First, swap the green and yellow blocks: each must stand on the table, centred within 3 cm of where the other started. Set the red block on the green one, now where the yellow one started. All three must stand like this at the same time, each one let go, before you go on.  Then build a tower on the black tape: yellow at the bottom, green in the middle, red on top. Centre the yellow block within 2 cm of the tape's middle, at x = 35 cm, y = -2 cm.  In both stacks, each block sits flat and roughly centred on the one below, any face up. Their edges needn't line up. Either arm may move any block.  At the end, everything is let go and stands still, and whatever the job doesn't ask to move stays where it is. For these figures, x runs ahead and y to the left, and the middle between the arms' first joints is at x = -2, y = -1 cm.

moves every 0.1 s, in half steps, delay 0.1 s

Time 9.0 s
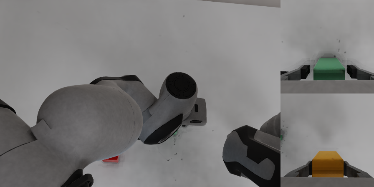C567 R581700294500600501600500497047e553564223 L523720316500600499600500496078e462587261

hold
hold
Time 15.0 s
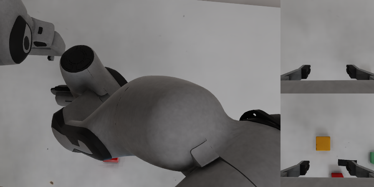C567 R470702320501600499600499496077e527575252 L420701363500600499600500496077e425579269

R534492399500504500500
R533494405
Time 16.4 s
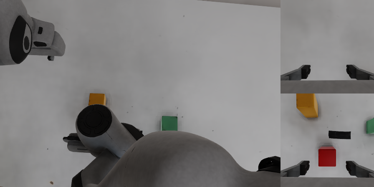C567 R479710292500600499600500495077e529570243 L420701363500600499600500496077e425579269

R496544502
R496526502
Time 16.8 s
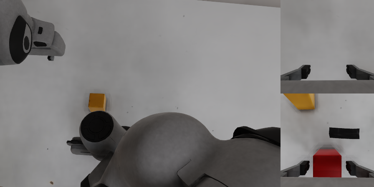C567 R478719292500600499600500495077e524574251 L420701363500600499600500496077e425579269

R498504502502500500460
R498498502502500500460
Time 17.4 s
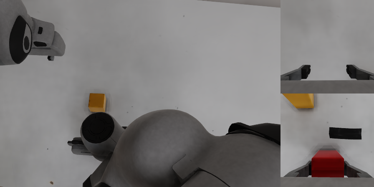C567 R478720293500600500600500494047e524575252 L420701363500600499600500496077e425579269

R500454500
R531430514
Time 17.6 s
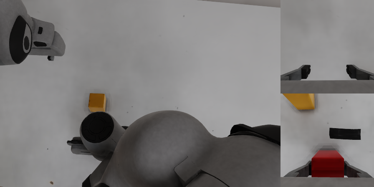C567 R478717293500600500600500494047e525574250 L420701363500600499600500496077e425579269

R560428525
R594446545500498502490
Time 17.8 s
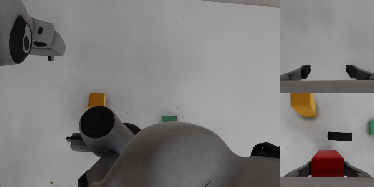C567 R482710295500600500600500494047e529570243 L420701363500600499600500496077e425579269

R602462550
R606476552
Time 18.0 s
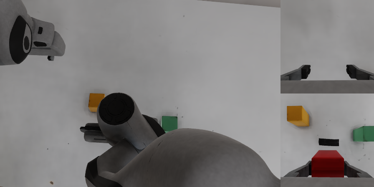C567 R492704300500600501600500495047e534567238 L420701363500600499600500496077e425579269

R609476554
R602476550498498500490
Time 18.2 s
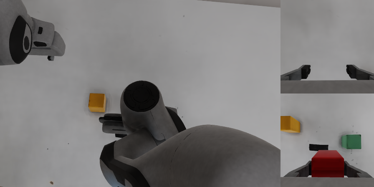C567 R503702306500600501600500495047e538566236 L420701363500600499600500496077e425579269

R598478550
R573484540
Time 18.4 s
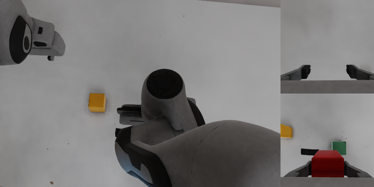C567 R514699311500600500600500496047e540566235 L420701363500600499600500496077e425579269

R552488528
R519496509
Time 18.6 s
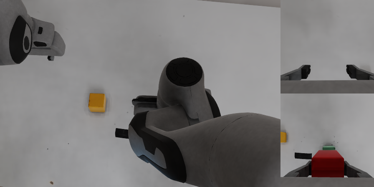C567 R522698315500600500600500496047e542566235 L420701363500600499600500496077e425579269

R504498504
hold
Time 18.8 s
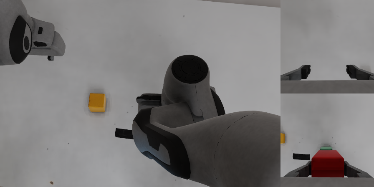C567 R523698316500600500600500496047e542566235 L420701363500600499600500496077e425579269

hold
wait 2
R495520492500498500490 L517500489
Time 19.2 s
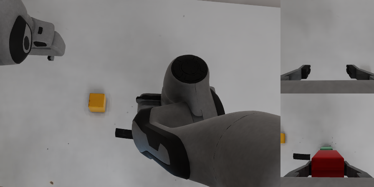C567 R523697316500600500600500496047e542566235 L420701363500600499600500496077e425579268

R491542485 L532500477
R493552489 L563500459
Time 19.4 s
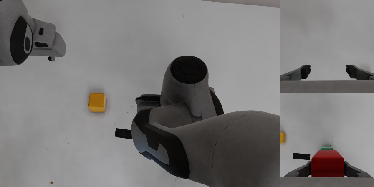C567 R523700315500600499600500497047e542566237 L422701361500600499600500496077e425579268

R498544498 L578498450
R502522504 L592498441
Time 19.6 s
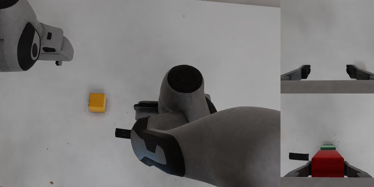C567 R522705314500600499600500497047e541567241 L429701357501600499600499496077e427577265

R504512502 L593498438502498502500
R502504502502498500531 L593498436
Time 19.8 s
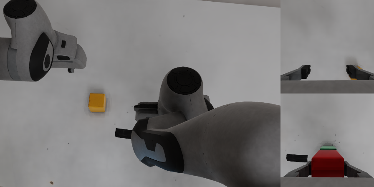C567 R522707314500600499600500497047e541568244 L439701351501600499600499496077e429575261

R502502502502498500531 L593500436
R502502500500500500530 L588500441
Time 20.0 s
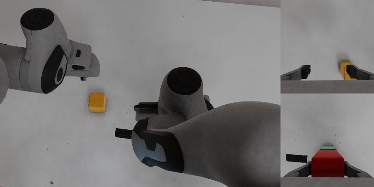C567 R522707314500600500600500497058e541568244 L449701344500600500600500497077e432573258

R504502500500500500510 L582500445
R502482500 L561498459
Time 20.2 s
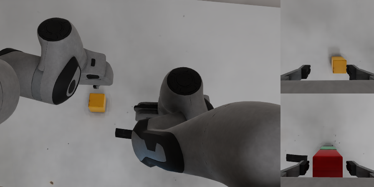C567 R522707314500600500600500497079e541568244 L458701338500600500600500497077e434572255

R502462500 L544498470
R500430498 L517498489
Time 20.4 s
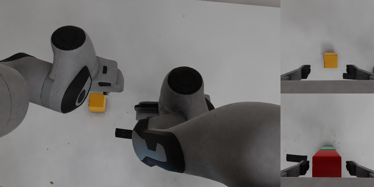C567 R522705314500600500600500498078e541568242 L464701334500600500600500497077e435571253

R500414498 L504500496
R500426498
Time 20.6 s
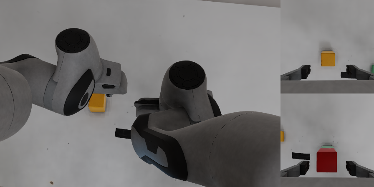C567 R522698314500600501600500498078e542566235 L466701333500600500600500497077e435571253

R500444498
R500478498
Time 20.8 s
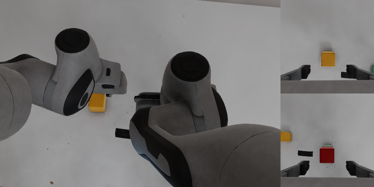C567 R522690314500600501600500498078e543564227 L466701333500600500600500497077e435571253

R500494500
hold
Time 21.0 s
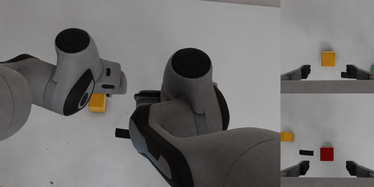C567 R522688314500600500600500498078e543564225 L466701333500600500600500497077e435571253

hold
hold
